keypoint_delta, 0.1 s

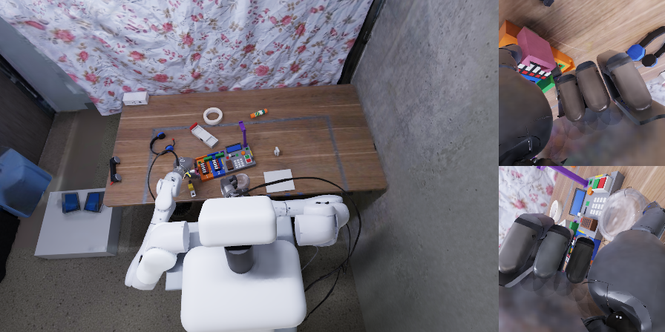R -71 1184 543, 44 50 75, 86 3 -52, 92, tips -57 -104 236, -62 -212 242, -20 -140 138, -1 -142 133, 16 -149 128. L -290 1239 623, 2 100 -1, -35 2 94, 36, tips -86 139 213, -88 192 219, -43 152 124, -25 150 119, -8 162 112. Camera 1305, -1 88 47, 100 1 0

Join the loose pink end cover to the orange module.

R500500500496500503504500498i500500500r500500500 L500509500513499464488500533l500500500
